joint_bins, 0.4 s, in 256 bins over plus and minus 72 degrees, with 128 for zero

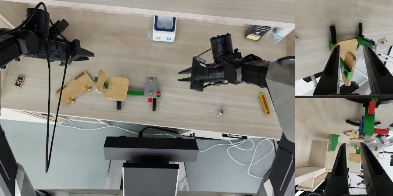R joints 19 117 -74 9 28 115, 392 -114 150, 14 64 -76, -99 9 -11, 18. L joints -5 118 -90 28 -36 -20, 445 203 186, 21 -62 -76, 8 -76 65, 29. Camera 152 -2 830, 23 0 -97, 2 -100 0

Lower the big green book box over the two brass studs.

128 128 127 130 128 127 44 141 127 142 106 124 80 71
